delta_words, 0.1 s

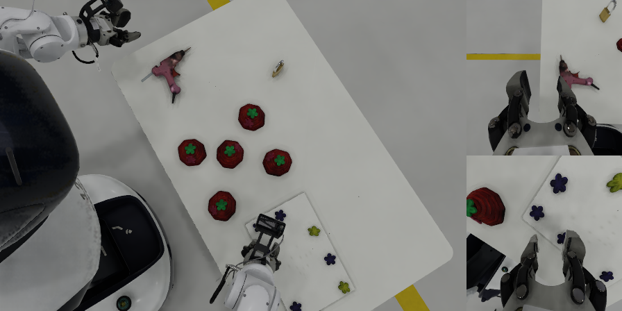R 81 1054 -37, 17 90 39, 92 0 -38, 45. L -274 954 549, 69 58 44, 53 0 -85, 55. Camera 1107, 0 98 20, 100 0 0

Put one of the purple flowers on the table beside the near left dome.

R right 10 down 8 near 10 tipaway 0 open 1 L right 0 open 1
